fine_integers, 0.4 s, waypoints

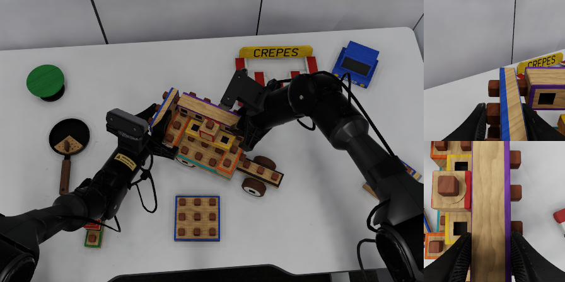R 398 -89 172, 23 45 -86, 88 -47 0, 32. L 433 65 156, 85 -46 -25, -47 -88 0, 27. Camera 24 -13 940, 40 -2 -92, -6 -100 0
39789,-8909,17152,-23990,-14358,-6446,3153,43288,6473,15642,21987,-5505,17070,2658

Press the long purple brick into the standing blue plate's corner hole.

39920,-8534,17139,-24032,-14298,-6408,0,43281,6459,15645,22000,-5506,17050,12
